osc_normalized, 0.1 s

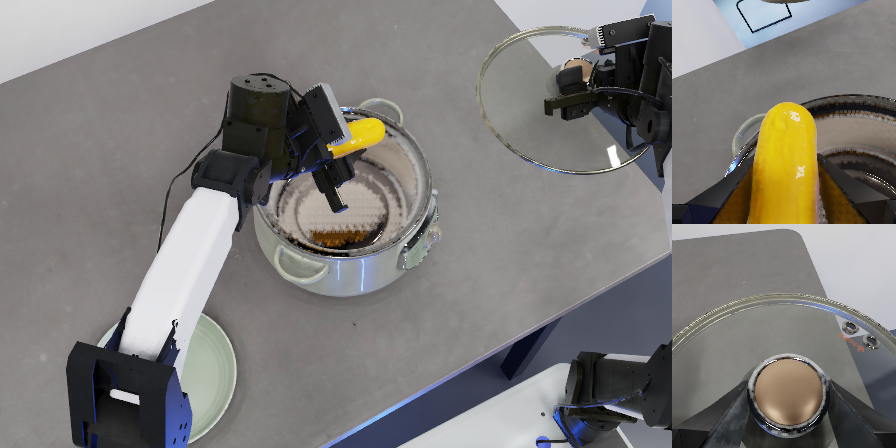R 332 -445 251, 78 -13 -61, -18 -98 -2, 46. L 406 -168 203, 21 -81 -54, -93 1 -38, 37. Camera -77 96 995, 42 -21 -88, -45 -89 0

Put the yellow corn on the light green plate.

[0.000, 0.000, 0.000, 0.000, 0.000, 0.000, 1.00, -0.042, 0.130, 0.008, 0.028, 0.046, 0.054, 1.00]
